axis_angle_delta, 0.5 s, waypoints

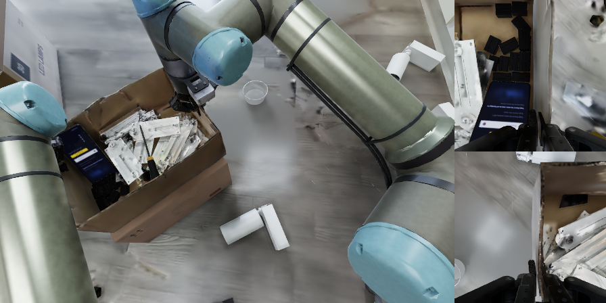R 568 141 364, 0 0 -100, -28 96 0, 5. L 528 523 369, 1 0 -100, -28 96 0, 5. Camera 215 137 862, 39 -5 -92, -31 -95 -8

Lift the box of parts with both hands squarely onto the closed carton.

right position: 0.1 0.9 -0.9; rotation: 0.08 0.72 0.69 0.7; gripper: 0.0
left position: -0.2 0.9 -1.0; rotation: 0.01 -0.04 1.00 0.5; gripper: 0.0
